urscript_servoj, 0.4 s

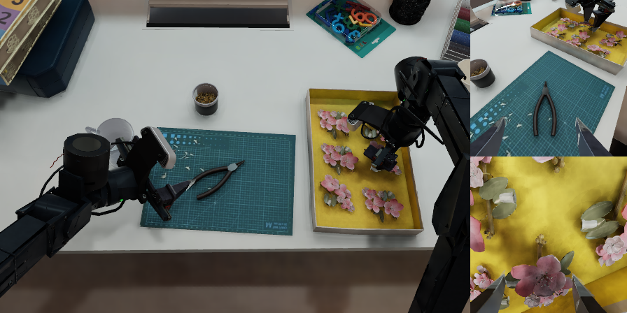R joints -4 120 97 -70 -3 -53, 383 -327 38, -9 5 -99, 74 -66 -10, 59. L joints -23 74 42 0 30 19, 310 81 147, 47 -74 -48, -84 -54 1, 63. Camera -3 -5 851, 43 -2 -90, -1 -100 2
servoj([-0.0773, 2.0912, 1.6924, -1.2278, -0.0482, -0.9253]) # right
rq_move(84) # right
servoj([-0.4018, 1.2982, 0.7272, -0.0003, 0.5185, 0.3380]) # left
rq_move(72) # left

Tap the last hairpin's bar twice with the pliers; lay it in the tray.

servoj([-0.0785, 2.0820, 1.6912, -1.2395, -0.0541, -0.9290]) # right
rq_move(120) # right
rq_move(69) # left
